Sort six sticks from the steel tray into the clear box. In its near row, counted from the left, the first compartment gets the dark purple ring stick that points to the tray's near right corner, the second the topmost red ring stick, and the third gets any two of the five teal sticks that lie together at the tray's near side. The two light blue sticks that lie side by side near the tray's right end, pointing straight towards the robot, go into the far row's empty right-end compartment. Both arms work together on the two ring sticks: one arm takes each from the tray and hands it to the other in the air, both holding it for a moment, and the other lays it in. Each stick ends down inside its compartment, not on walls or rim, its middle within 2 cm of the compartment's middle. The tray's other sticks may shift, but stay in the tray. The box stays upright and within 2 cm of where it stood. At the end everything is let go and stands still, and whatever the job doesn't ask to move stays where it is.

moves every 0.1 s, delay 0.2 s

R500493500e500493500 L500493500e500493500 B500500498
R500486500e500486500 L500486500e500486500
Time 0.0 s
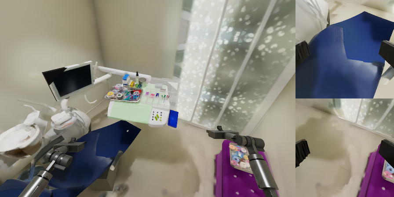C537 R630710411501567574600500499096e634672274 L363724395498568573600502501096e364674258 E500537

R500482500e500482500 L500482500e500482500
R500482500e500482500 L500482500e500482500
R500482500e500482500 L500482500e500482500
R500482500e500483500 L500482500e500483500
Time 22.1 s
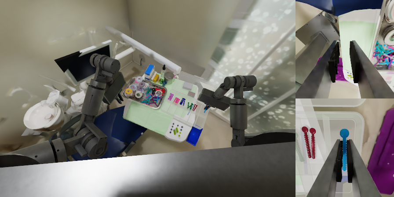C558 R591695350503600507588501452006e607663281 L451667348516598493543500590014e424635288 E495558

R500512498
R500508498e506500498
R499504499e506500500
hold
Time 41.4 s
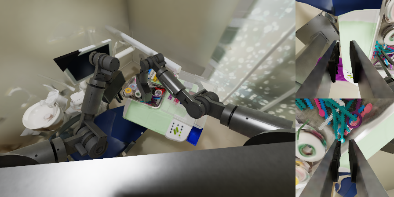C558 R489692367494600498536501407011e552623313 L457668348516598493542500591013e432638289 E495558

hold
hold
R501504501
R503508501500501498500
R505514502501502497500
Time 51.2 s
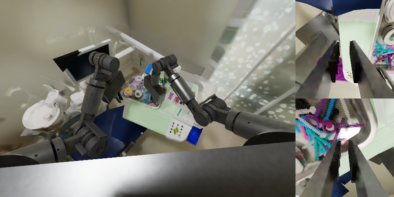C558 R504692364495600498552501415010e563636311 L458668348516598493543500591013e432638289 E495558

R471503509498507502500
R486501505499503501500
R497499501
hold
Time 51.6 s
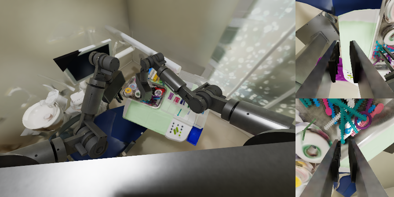C558 R487694370490599496540500408010e555622319 L457668348516598493542500591013e432638289 E495558

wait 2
R501504501499500502500
R503508502498500504500
R506513503497501507500
R507517504496501509500
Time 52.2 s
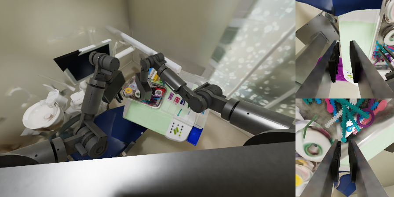C558 R488695370487599495540500408010e557623319 L458668348516598493543500591013e432638289 E495558

R506517503497501506500
R504514502
R501510500
R500508500
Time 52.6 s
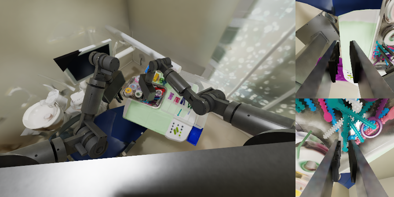C558 R490701371479597492539500408010e561628319 L458668348516598493543500591013e432638289 E495558

R500504500
hold
hold
hold
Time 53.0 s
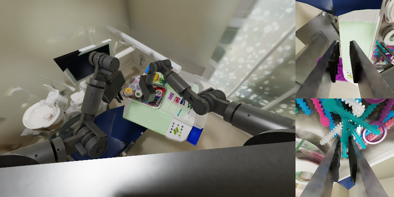C558 R490704371479597491539500408010e561628319 L458668348516598493543500591013e432638289 E495558

R500501500
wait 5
R500501500500500501495
R500501500500500501495
R501501500500500500495
R500501500500500500495
R500500500500500500495
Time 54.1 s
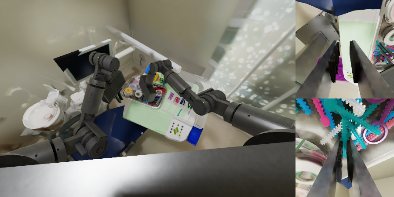C558 R490704371478597491539501408006e561628319 L458668348516598493543500591013e432638289 E495558

R500500500500500500508
hold
hold
R500501500500500500508
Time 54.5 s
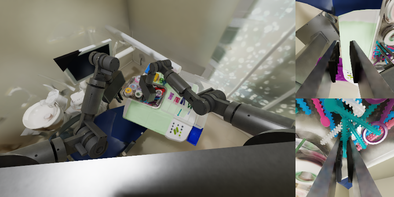C558 R490704371478597491539500408006e561628319 L458668348516598493543500591013e432638289 E495558

R500496500
R500492500
R500487500
R499482500
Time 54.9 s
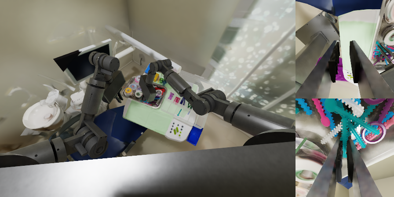C558 R490702371478597491539500408006e561628319 L458668348516598493543500591013e432638289 E495558

R499483500
R499485501
R499492501
hold
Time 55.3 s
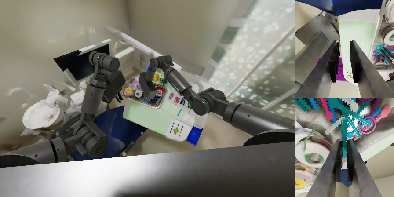C558 R490696371478597491539500408006e561628319 L458668348516598493543500591013e432638289 E495558

hold
hold
R509498496500497500500
R519496492500495500500
R525496490500494500500
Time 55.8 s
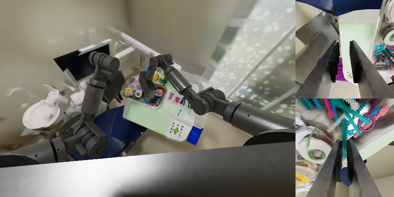C558 R491694370478597491541500409006e562629318 L457668348516598493542500591013e432638289 E495558

R527496489500492500500
R528496489500492499500
R528495489501493499500
R528495489501492500500
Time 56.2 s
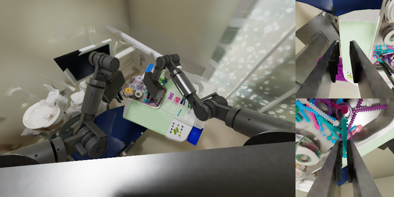C558 R501691366480597488549500413006e566636314 L458668348516598493543500591013e432638289 E495558

R529496489500492500500
R529497490500493500500
R528498489500493500500
R528498489501492499500
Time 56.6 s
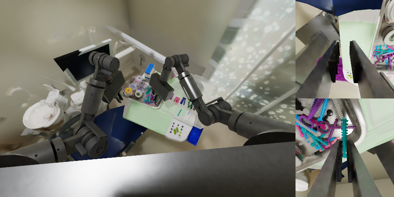C558 R513689361481597487559500419006e572643311 L458668348516598493543500591013e432638289 E495558

R528499489501492499500
R528500489500492500500
R529501489500492500500
R529501490501493499500
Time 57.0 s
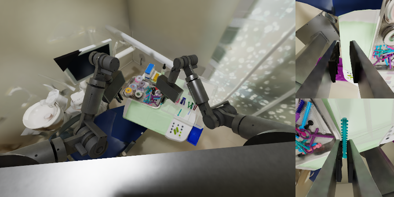C558 R527687356484597485569500428006e580649309 L458668348516598493543500591013e432638289 E495558

R528501490501493499500
R528501489500492500500
R529501489500492500500
R529502489500493499500
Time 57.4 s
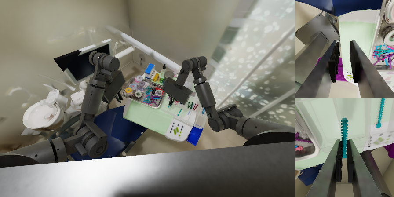C558 R539687351486598484577500437006e589654307 L458668348516598493543500591013e432638289 E495558

R528502489500492499500
R520511493501494500500
R513520496501497500500
R507526498
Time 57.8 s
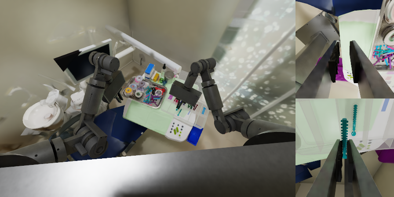C558 R550689347488598483583501445006e597658305 L458668348516598493543500591013e432638289 E495558

R503529500
R502522499
R501515499
R501507500
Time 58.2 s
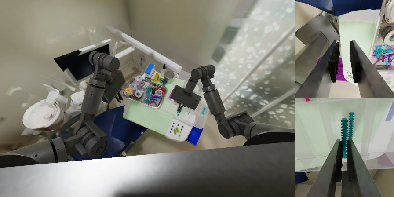C558 R551699346488598483584501446006e601660302 L458668348516598493543500591013e432638289 E495558

R501502500
hold
hold
R500501500500500500514
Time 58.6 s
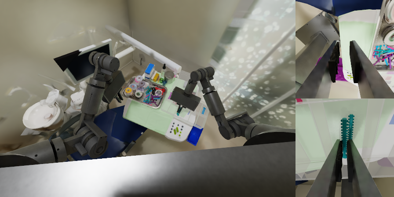C558 R552701346489598483584500446006e602661301 L458668348516598493543500591013e432638289 E495558

hold
R500500500500500500495
R500500500500500500491
hold
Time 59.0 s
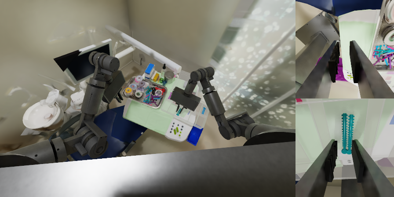C558 R552701346489598483584500446014e602661300 L458668348516598493543500591013e432638289 E495558

hold
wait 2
R500493500
R500485500
R499474501
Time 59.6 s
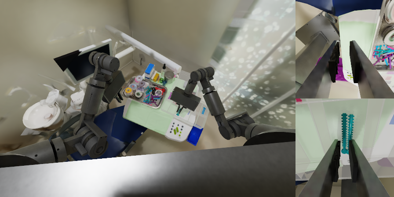C558 R552700346489598483584500446011e601660301 L458668348516598493543500591013e432638289 E495558

R499467501
R499473501
R499480501
R500490501
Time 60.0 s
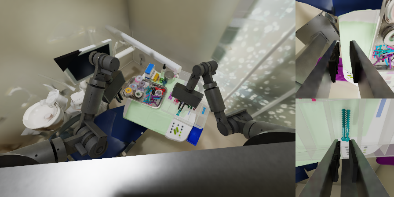C558 R552690346489598483584500446011e599658305 L458668348516598493543500591013e432638289 E495558

R500498501
hold
hold
B501500495
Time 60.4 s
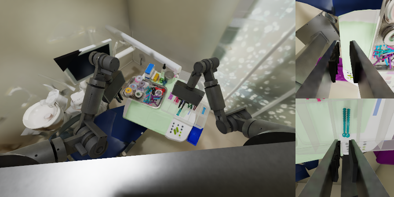C558 R552686346489598483584500446011e598657306 L458668348516598493543500591013e432638290 E495558

B502500489
B503500484
B504500481
B504500479
B505501478
B505501477
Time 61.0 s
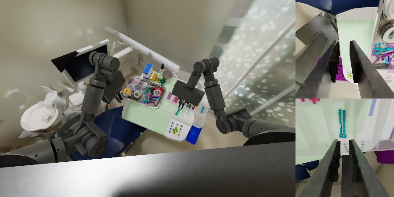C558 R553686346489598483584500445011e599657306 L459668349516598493543500590013e432638290 E495558

B505501477
B505501477
B505501477
B504501477
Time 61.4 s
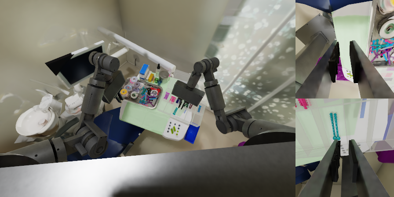C558 R552686346489598483584500446011e598657306 L458668349516598493543500590013e432638290 E495558

B504501477
B504501477
B505501476
B505501476
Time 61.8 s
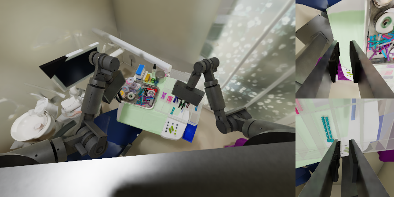C558 R551689343489598483584500445011e597660303 L457672346516598493543500590013e431641287 E495558

B505501476
B505501477
B505501477
B505501477
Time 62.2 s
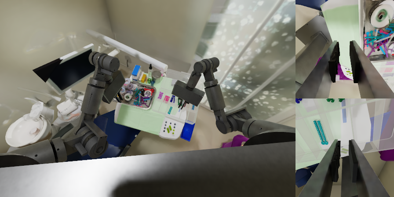C558 R552689343489598483583500445011e598660303 L458672346516598493544500590013e431641288 E495558

B504501477
B504501477
B504501477
B505501477
